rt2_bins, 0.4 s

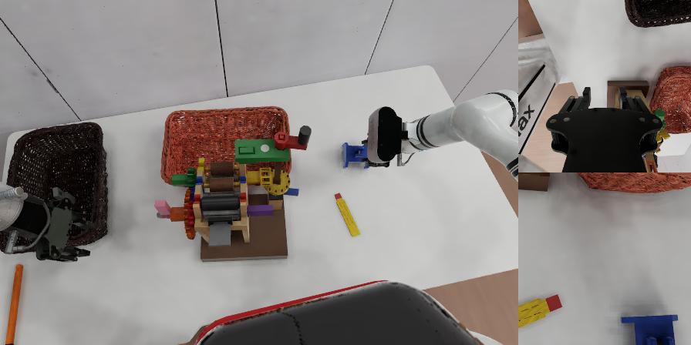R 460 -295 86, 38 16 -91, 91 -24 34, 36. L 326 279 248, -4 -26 -97, 99 -17 0, 38. Camera 112 38 792, 44 -10 -89, -21 -98 0

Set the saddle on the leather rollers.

0 133 131 116 128 128 128 94 128 128 128 128 128 128 87
